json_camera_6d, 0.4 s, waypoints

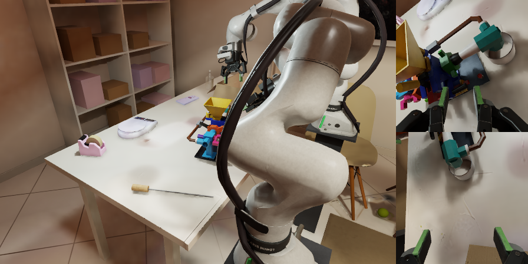R 198 -277 1421, -3 100 -6, -80 1 60, 86. L 225 -110 1184, -75 50 44, 55 10 83, 36. Camera 642, -1 -88 -48
{"right": {"position": [0.198, -0.277, 1.421], "rotation": [-0.596, -0.065, -0.800, -0.802, 0.015, 0.597], "gripper": 0.086}, "left": {"position": [0.225, -0.110, 1.184], "rotation": [-0.368, -0.860, 0.353, 0.553, 0.103, 0.827], "gripper": 0.036}}

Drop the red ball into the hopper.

{"right": {"position": [0.198, -0.277, 1.421], "rotation": [-0.596, -0.065, -0.800, -0.802, 0.015, 0.597], "gripper": 0.086}, "left": {"position": [0.204, -0.035, 1.242], "rotation": [-0.512, -0.837, -0.192, 0.215, -0.341, 0.915], "gripper": 0.036}}
